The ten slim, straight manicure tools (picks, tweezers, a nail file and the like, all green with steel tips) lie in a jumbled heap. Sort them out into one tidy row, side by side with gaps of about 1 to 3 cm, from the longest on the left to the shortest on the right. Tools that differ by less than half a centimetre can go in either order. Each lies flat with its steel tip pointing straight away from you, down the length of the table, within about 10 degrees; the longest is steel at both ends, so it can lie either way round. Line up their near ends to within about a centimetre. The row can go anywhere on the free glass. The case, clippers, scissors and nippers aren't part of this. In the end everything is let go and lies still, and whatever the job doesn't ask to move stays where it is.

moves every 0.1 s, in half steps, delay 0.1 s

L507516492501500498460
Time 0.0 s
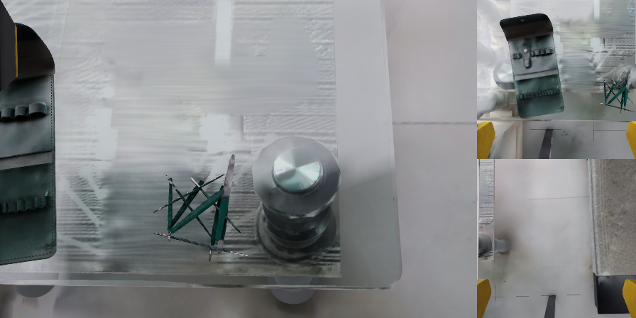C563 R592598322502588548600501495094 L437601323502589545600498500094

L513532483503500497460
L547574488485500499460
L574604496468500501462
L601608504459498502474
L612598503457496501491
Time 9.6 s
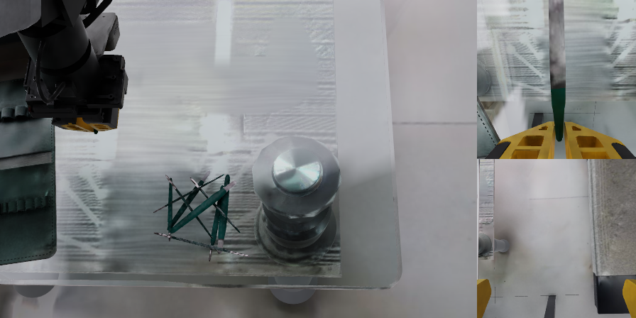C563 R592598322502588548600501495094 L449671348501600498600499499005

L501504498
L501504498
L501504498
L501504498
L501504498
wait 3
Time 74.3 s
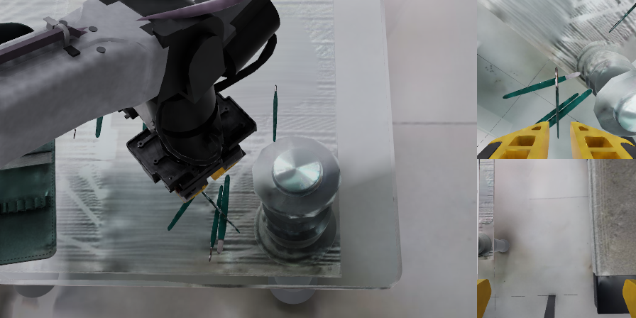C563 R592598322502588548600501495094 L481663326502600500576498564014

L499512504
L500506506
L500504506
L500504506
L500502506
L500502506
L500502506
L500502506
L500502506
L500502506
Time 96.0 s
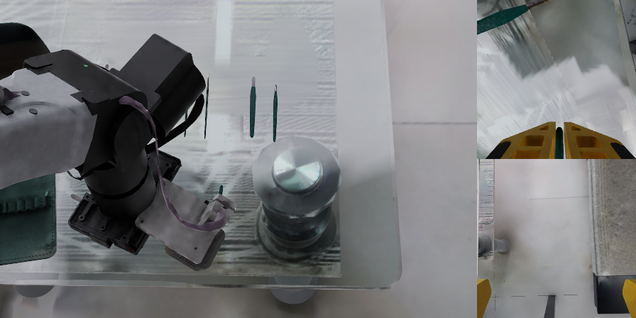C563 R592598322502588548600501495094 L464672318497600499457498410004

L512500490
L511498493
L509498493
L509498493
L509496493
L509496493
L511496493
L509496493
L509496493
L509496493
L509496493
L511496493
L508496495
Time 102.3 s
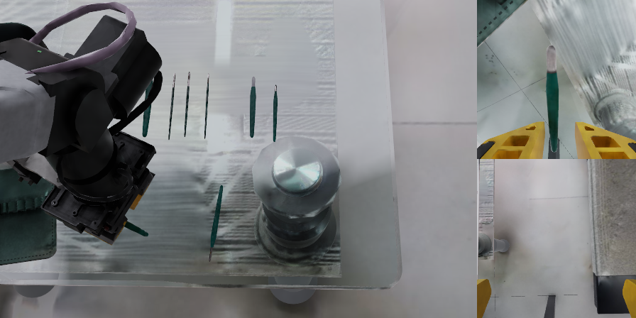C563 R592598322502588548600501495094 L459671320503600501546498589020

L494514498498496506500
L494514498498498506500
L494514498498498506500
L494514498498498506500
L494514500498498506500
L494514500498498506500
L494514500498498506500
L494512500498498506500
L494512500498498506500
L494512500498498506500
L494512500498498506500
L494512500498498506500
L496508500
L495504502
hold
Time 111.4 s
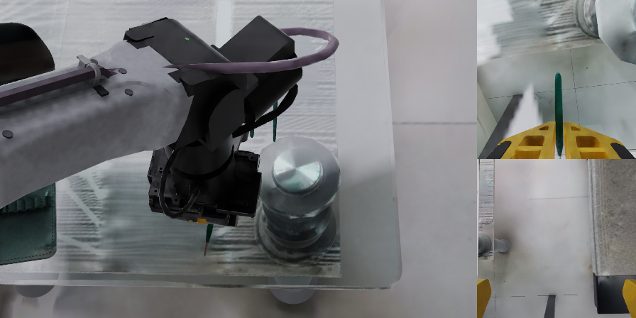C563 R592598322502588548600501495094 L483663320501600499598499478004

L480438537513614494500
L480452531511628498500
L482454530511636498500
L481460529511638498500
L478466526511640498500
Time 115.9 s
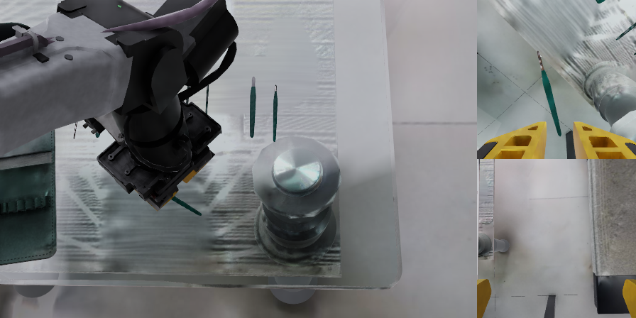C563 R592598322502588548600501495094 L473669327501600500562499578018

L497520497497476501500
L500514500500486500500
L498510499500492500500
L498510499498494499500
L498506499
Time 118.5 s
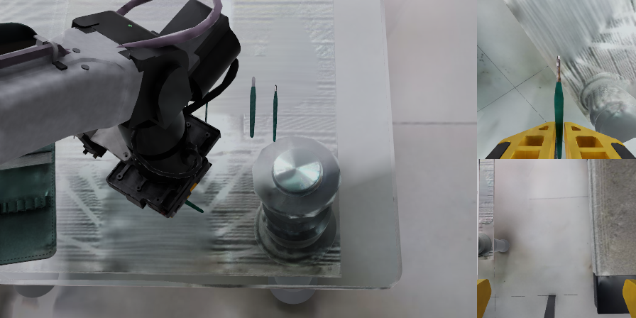C563 R592598322502588548600501495094 L473672327502600500554499584004

L504452508505500498500
L511406517511500493500
L519396546510526495506
L532394580511554493500
L538420604511592493500
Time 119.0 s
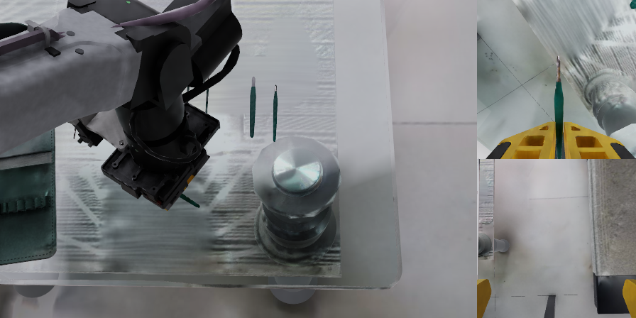C563 R592598322502588548600501495094 L475662330501600499561500579004

L538458610507620498500
L540492611504636500500
L547506614506644500500
L539522596510610497500
L530536575510576495500
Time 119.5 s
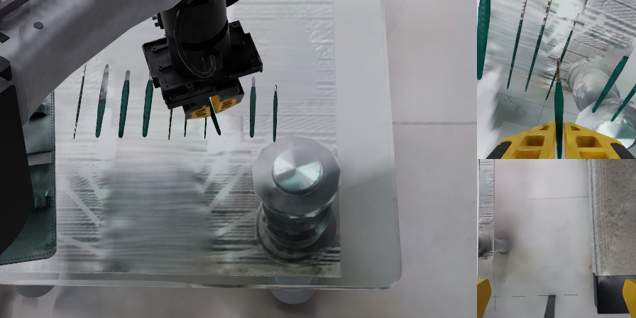C563 R592598322502588548600501495094 L484664350501600498598499518004

L508534537504542500500
L496530516502524501500
L493514506502514501500
L492508504502508501500
L503500499502508501500
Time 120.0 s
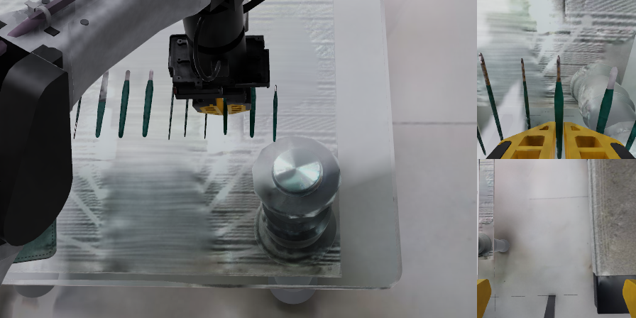C563 R592598322502588548600501495094 L485672353501600498600499501004

L513498494502508501500
L510496495502508501500
L507496498502506501500
L505496498502506501500
L505496498502506501500
L505496498500506500500
L505496498500506500500
L505496498500506500500
L505496498500506500500
L505496498500506500500
L505496498500506500500
L505496498
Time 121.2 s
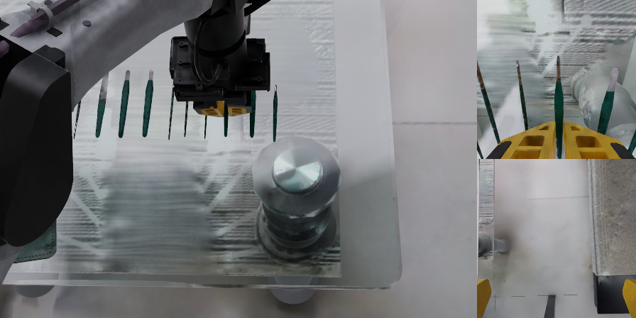C563 R592598322502588548600501495094 L485672353501600498600499500004

L505496498
L504496501
L501496503
L500496504
L500496504
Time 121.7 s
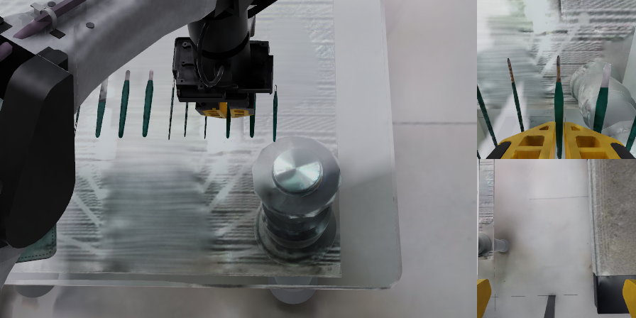C563 R592598322502588548600501495094 L486672353501600498600499498004

L505448510508498496514
L507402515511498493512
L478368524516496491507
L446350531519494490500
L423346523518494492500
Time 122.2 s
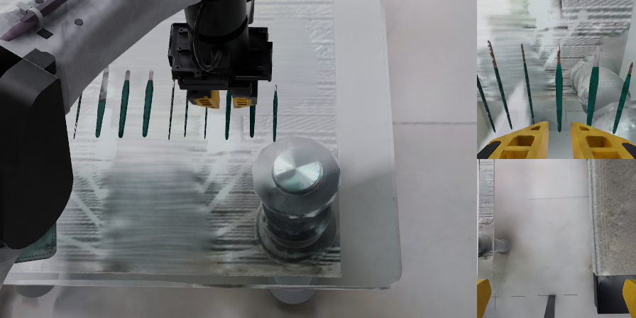C563 R592598322502588548600501495094 L484662351500600496600500497015

L416342526519494490500
L438390513513500494500
L464442499503504499500
L482472497
L490478503
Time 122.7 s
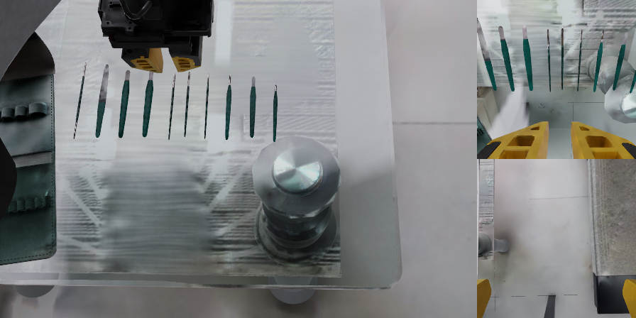C563 R592598322502588548600501495094 L472648351500600496600500498015

L494480511507500498500
L495480509507498498500
L494480511507498498500
L493480508505498498500
L495480509505498498500
L494480511507498498500
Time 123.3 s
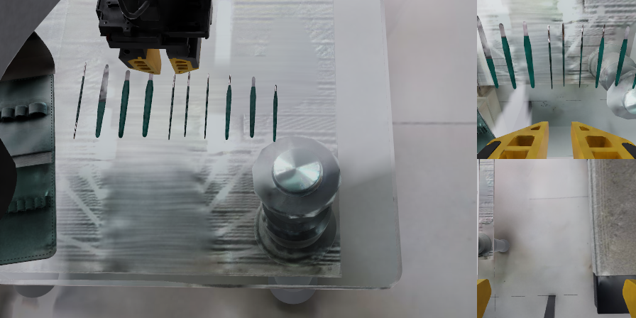C563 R592598322502588548600501495094 L472647351500600496600500496015

L494480511507498498500
L495480509507496498500
L495480509507496498500
L493480508505496498500
L493480508505496498500
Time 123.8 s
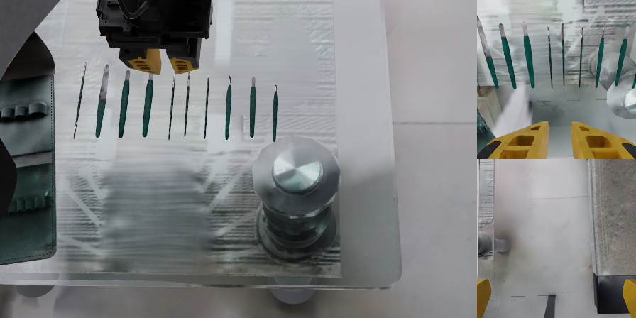C563 R592598322502588548600501495094 L472647351500600496600500496015

L495480509507496498500
L495480509507496498500
L495480509505496498500
L493480508505496498500
L494480511507496498500
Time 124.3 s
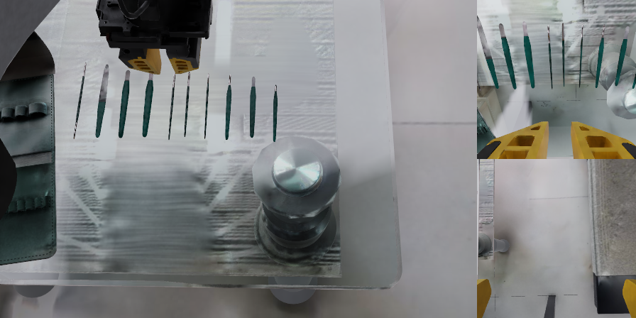C563 R592598322502588548600501495094 L472647351500600496600500496015

L495480509507496498500
L495480509507496498500
L493480508505496498500
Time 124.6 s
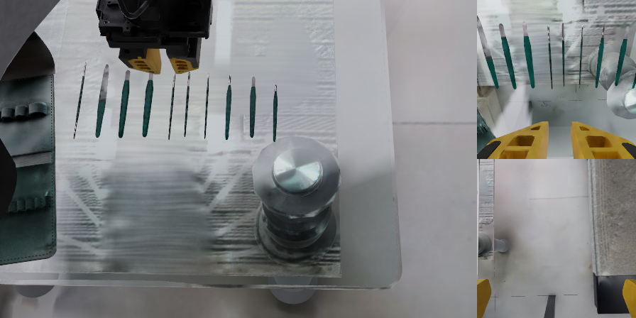C563 R592598322502588548600501495094 L472647351500600496600500496015

L493480508505496498500
L495480509507496498500
L495480509507496498500
done
